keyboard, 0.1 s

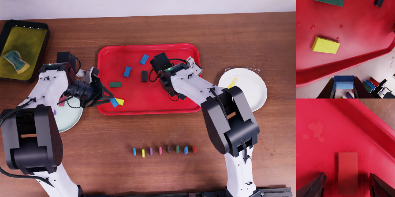R 140 885 402, 37 86 35, 70 -1 -71, 45. L -137 823 324, 67 74 5, 71 -65 28, 19. Camera 902, 0 93 36, 100 0 0

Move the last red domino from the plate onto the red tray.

R> r1 L> d1 f1 s8 i3 e3 x6
